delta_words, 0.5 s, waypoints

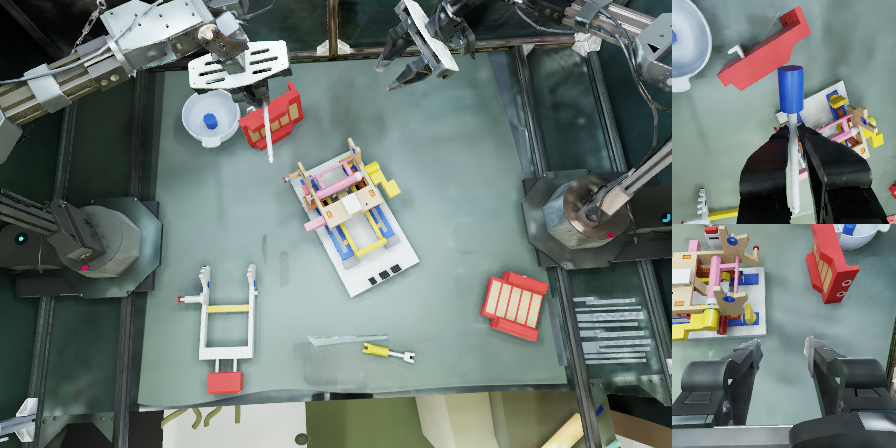R 86 681 458, -60 75 -28, -41 1 91, 35. L -129 644 389, 16 98 14, 98 -18 11, 6. Camera 861, -1 97 26, 100 1 0

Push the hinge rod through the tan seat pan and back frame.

R right 0 open 1 L right 76 down 30 away 22 tipaway 11 cw 36 tipright 4 close 6
